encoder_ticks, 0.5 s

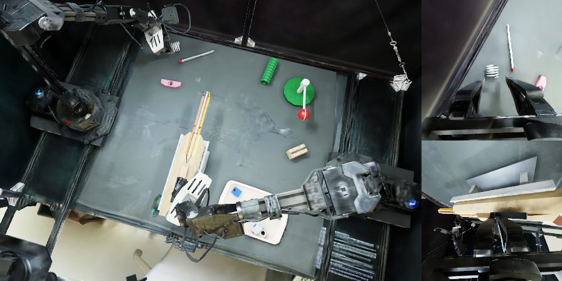R joints 27 33 -23 -32 74 -125, -146 64 139, 40 34 -85, -89 37 -27, 0. L joints 68 7 38 -39 26 67, 336 266 45, 24 -42 -88, -85 -53 1, 50. Camera -204 -40 936, 24 7 -97, 26 -97 0
2354,2426,1790,1679,2887,621,0,2817,2128,2482,1606,2341,2812,50

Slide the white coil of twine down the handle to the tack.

2354,2426,1790,1679,2887,621,0,2816,2143,2466,1590,2337,2834,51
